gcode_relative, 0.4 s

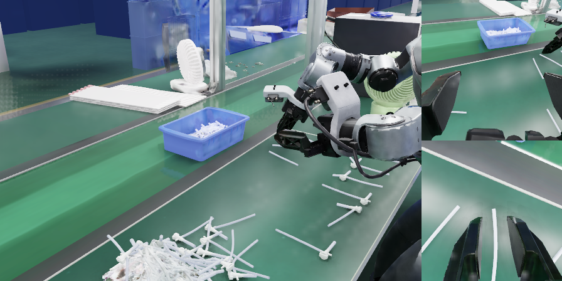R 330 27 30, 42 18 -89, 40 -92 0, 23. L 157 285 163, 90 -35 -26, -35 -94 4, 82. Camera -124 890 420, 56 -73 -39, -79 -61 0

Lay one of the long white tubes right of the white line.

T1 G91 G1 X-1.3 Y0.8 Z-8.4 A0.0 B0.0 C0.0 S23.1
